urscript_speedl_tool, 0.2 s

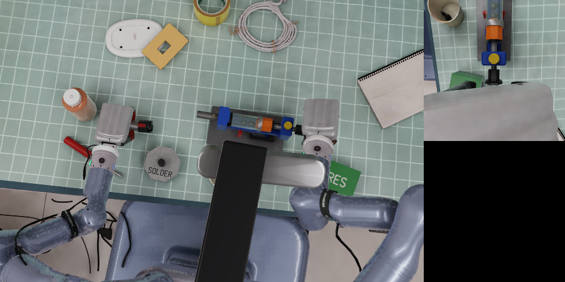R 226 1216 258, -17 99 3, 15 0 99, 58, tips -14 55 149, -28 126 147, -27 76 81, -46 82 80, -63 89 75. L -206 1340 286, 41 90 14, 9 -19 98, 24, tips 13 72 142, 28 113 140, 26 80 79, 43 82 74, 61 89 69. Camera 1386, 0 98 18, 100 0 0

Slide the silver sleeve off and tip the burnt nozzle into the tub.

speedl(in_tool([0.000, 0.000, 0.000, 0.00, 0.00, 0.00]), a=5) # right
rq_move(116) # right
set_thumb([0.000, 0.000, 0.000]) # right
set_index([0.000, 0.000, 0.000]) # right
set_middle([0.000, 0.000, 0.000]) # right
set_ring([0.000, 0.000, 0.000]) # right
set_little([0.000, 0.000, 0.000]) # right
speedl(in_tool([0.032, -0.010, 0.059, 0.01, 0.01, -0.05]), a=5) # left
rq_move(255) # left
set_thumb([0.000, 0.000, 0.000]) # left
set_index([0.000, 0.000, 0.000]) # left
set_middle([0.000, 0.000, 0.000]) # left
set_ring([0.000, 0.000, 0.000]) # left
set_little([0.000, 0.000, 0.000]) # left
